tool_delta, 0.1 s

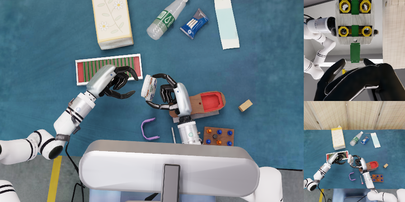R -1 940 215, -94 -28 19, 24 -16 96, 75, tips -29 88 129, -40 148 140, -43 79 92, -54 79 74, -68 84 61. L -53 897 220, 97 -7 -23, 21 -16 96, 32, tips 31 93 119, 53 122 136, 49 78 87, 63 78 74, 72 83 55. Camera 1117, 0 98 19, 100 0 0

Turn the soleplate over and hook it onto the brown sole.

R500500500500500500479t500500500 L501500497500501500507t500500500i500500500r500500500
